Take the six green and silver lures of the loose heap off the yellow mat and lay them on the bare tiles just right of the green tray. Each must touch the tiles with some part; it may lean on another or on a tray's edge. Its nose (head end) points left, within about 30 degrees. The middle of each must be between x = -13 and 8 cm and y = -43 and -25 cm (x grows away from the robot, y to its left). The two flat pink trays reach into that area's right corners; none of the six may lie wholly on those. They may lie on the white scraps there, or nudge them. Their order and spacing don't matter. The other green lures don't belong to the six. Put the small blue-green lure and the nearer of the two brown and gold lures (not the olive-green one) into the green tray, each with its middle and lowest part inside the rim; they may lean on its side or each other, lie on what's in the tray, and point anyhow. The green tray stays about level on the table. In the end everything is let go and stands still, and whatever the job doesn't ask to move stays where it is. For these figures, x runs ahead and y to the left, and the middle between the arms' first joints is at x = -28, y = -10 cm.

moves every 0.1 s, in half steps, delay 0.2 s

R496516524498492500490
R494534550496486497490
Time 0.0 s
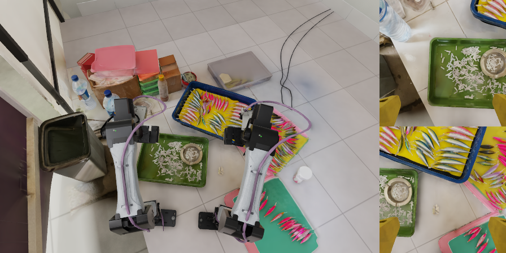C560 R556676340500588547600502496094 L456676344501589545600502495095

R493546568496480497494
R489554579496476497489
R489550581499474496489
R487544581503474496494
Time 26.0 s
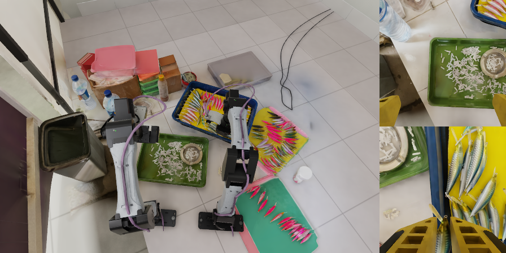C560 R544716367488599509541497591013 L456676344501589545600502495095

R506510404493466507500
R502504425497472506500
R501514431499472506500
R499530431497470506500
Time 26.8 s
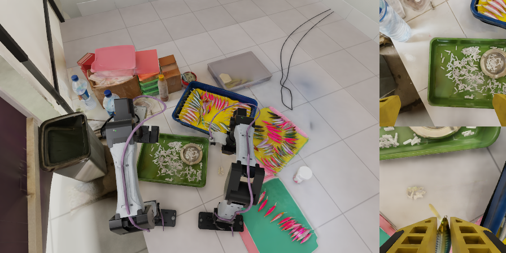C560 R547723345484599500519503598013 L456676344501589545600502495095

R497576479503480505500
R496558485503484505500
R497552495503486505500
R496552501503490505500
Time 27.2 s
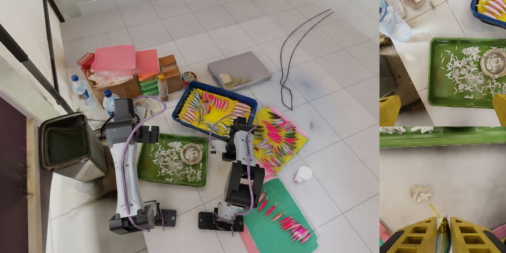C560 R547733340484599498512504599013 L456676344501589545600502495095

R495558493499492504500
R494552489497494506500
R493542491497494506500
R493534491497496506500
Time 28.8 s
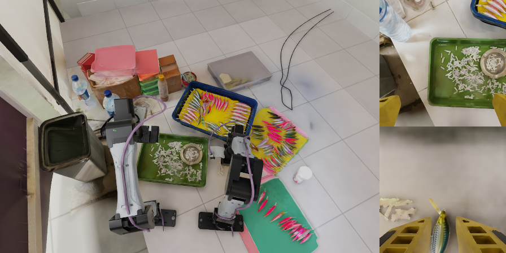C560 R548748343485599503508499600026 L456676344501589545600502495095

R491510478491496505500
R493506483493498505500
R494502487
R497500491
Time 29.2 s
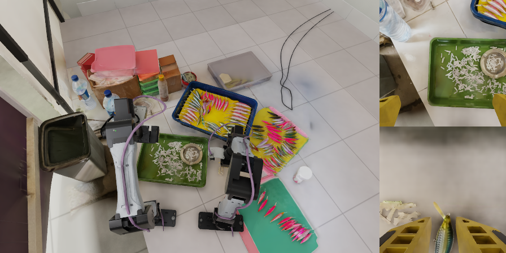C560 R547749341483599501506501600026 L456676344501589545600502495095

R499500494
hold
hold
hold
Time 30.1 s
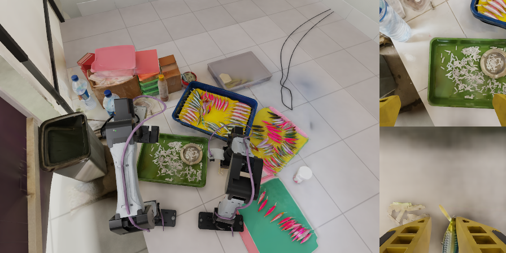C560 R547749339481598497506505600026 L456676344501589545600502495095

R499360557507534495500
R494374564503544496500
R489410567499548496500
R493442570495550495500
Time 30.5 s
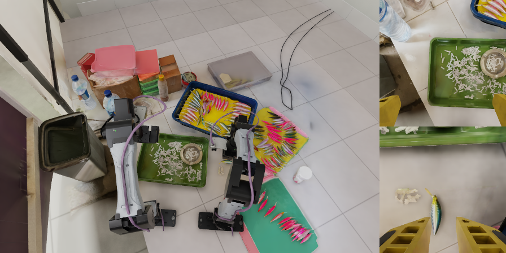C560 R548733345482598502513501599026 L456676344501589545600502495095

R498472552492542497500
R501482559493542493500
R503482571497544491500
R502482573502538490500
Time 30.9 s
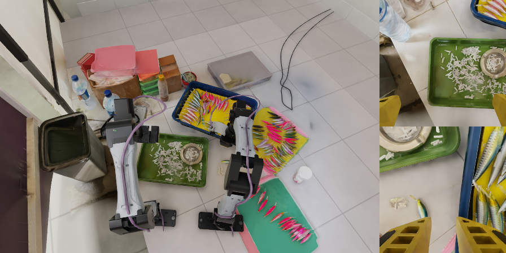C560 R547721358483598505535501594026 L456676344501589545600502495095

R504486578504540490500
R505490580502542490500
R506490576502538490500
R504492578504538490500
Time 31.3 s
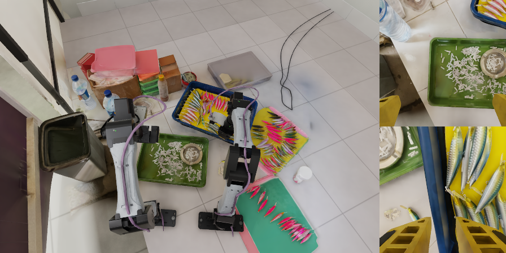C560 R547720369487599506551501586026 L456676344501589545600502495095

R503494567502536490500
R504492565502534490500
R503494555501530492500
R502502539501524492500
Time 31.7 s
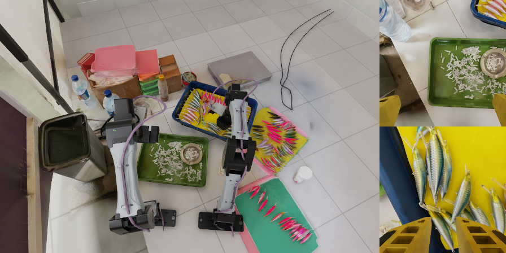C560 R547720380490599508564500577026 L456676344501589545600502495095

R502508527501518492500
R500512522503514492500
R500510526505510493500
R499508530507508493500
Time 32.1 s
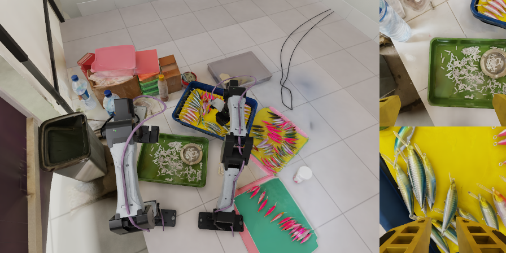C560 R548722385492599507572501570026 L456676344501589545600502495095

R499508532509508493500
R500508536509508493500
R500504535511508494500
R501500533511506494500
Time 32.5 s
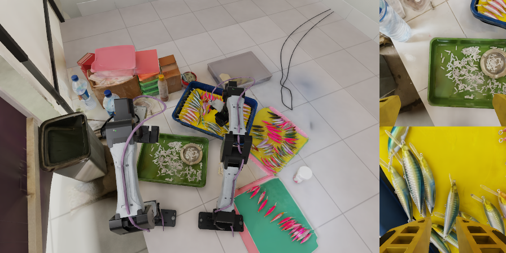C560 R548724385493600505574502568026 L456676344501589545600502495095

R499496528511504494500
R500496526509502493500
R500496526509502493500
R500494526509502493500
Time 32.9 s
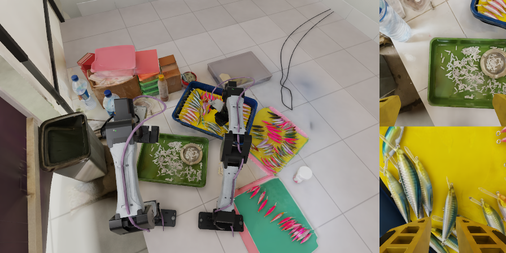C560 R548725386493600505575502566026 L456676344501589545600502495095

R500494522509502495500
R501494516507502495500
R503498509
R501498504
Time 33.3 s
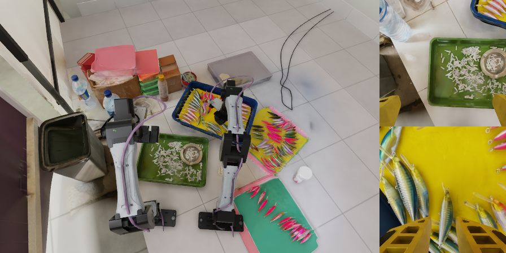C560 R547725389495600508575498566026 L456676344501589545600502495095

hold
hold
hold
R502508500500504502500
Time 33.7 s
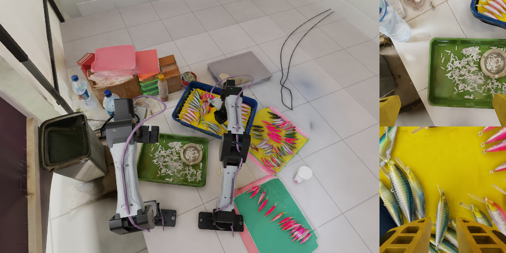C560 R548725390497599509576496565026 L456676344501589545600502495095

R504516503497506504500
R506524503497508504500
R506530501495508505500
R506532499497506504500
R505534497497504504500
R503528494497504504500
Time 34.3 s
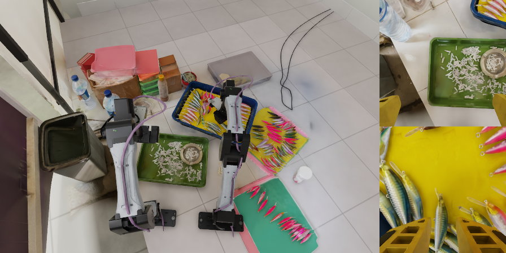C560 R548727391497599510577496563026 L456676344501589545600502495095

R503518496
R502516498
R503512496
R503510496
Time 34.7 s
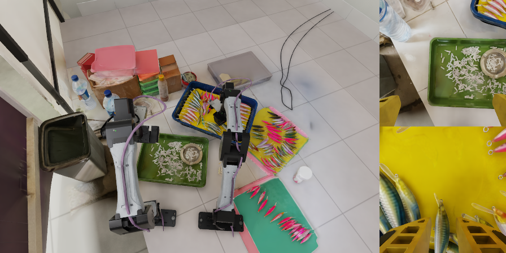C560 R548731390497600508578497563026 L456676344501589545600502495095

R503510496
R503510494
R503504494
R503498496
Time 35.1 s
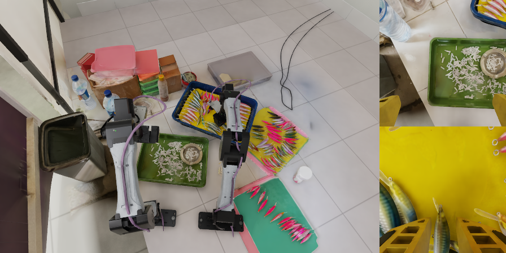C560 R548733391497600509578497562026 L456676344501589545600502495095

R503498494
R503498492499500504495
R503498492499500504495
R501496494499500504492
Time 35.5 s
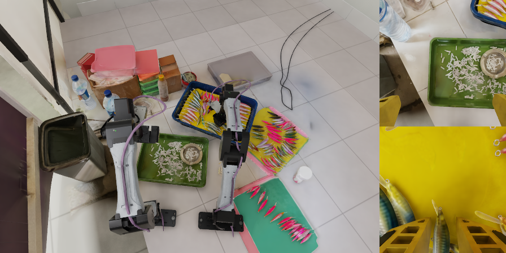C560 R548734391497600509578497562025 L456676344501589545600502495095

R503496494500500502492
R503496494500500500492
R507496497500500498493
R507496497500500498494
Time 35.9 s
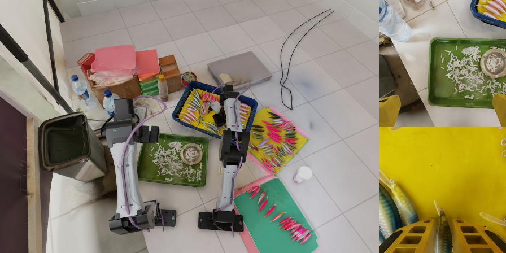C560 R547735390494600508578499562015 L456676344501589545600502495095

R507496497500500498495
R504496499500500498506
R502496498
R500496500
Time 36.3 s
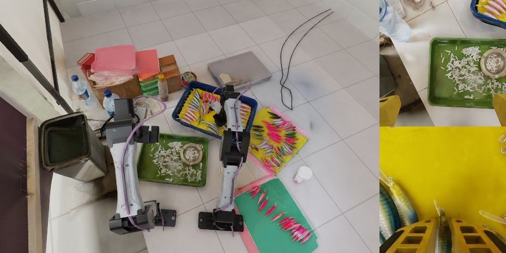C560 R548735390494599508578499562014 L456676344501589545600502495095

hold
R500496500
R498496500
R498496500
R498496502
R498496500
R498496502
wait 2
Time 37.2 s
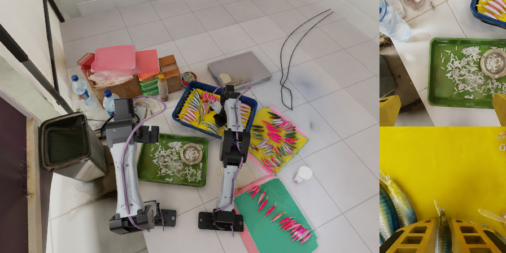C560 R548735390495600508579499562014 L456676344501589545600502495095

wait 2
R502476502
R503458505
R502420500504500499500
R501398494505498497500
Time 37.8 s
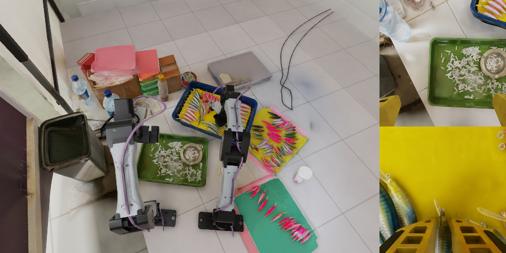C560 R548733390496600508578498562014 L456676344501589545600502495095

R499424455500488500500
R498450423497480504500
R496476398495474507500
R498484435501478508500
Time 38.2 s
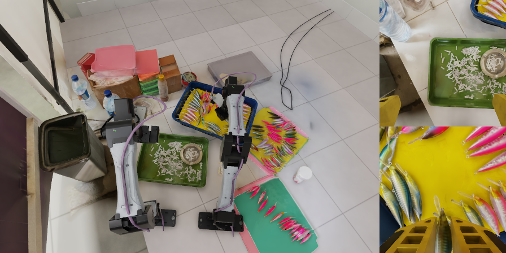C560 R548719389496599514577494564014 L456676344501589545600502495095

R498488451507476509500
R494494452508472511500
R491498432504468513500
R492492450506474511500
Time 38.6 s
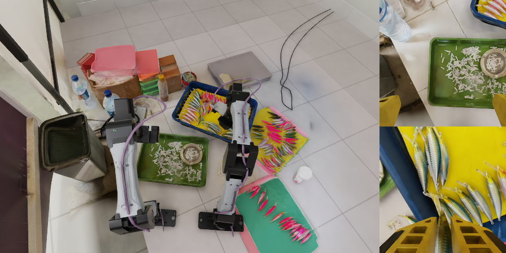C560 R549714374493599511569497572014 L456676344501589545600502495095

R492492452507474509500
R491502444505472509500
R490512425500470510500
R493508444501476508500
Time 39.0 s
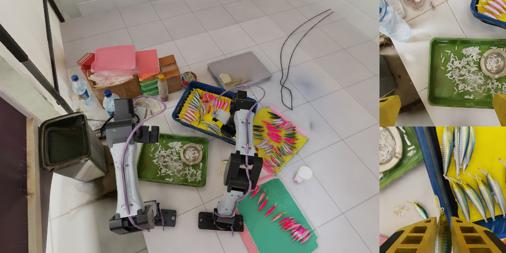C560 R549712363489599511559498580014 L456676344501589545600502495095

R491506446501476508500
R490512440501474508500
R489518421497472508500
R492512438497478508500
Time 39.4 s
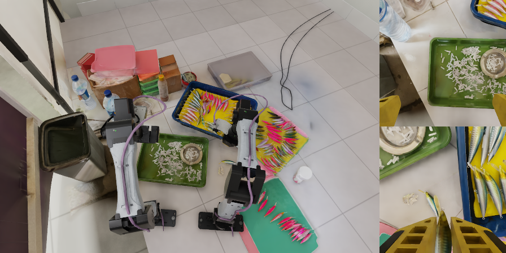C560 R549712352486599510549498587014 L456676344501589545600502495095

R491512442499476508500
R491520434497474508500
R490530415493472507500
R490520436495476507500
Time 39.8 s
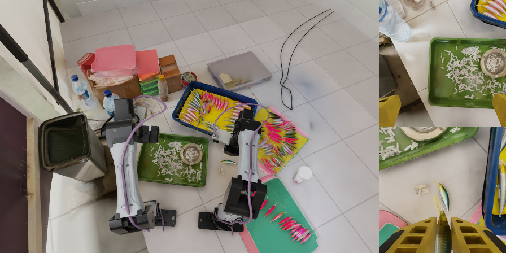C560 R549713340485598509539498592014 L456676344501589545600502495095

R490530440495476507500
R490544438494474509500
R490558425492472509500
R492542450497476508500
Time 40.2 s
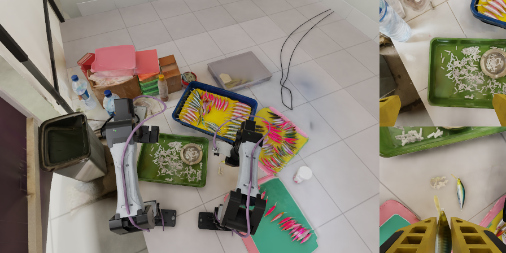C560 R549716329484599506528499596014 L456676344501589545600502495095

R494552475499478506500
R496570489501480506500
R496590489499482506500
R497570495499486506500
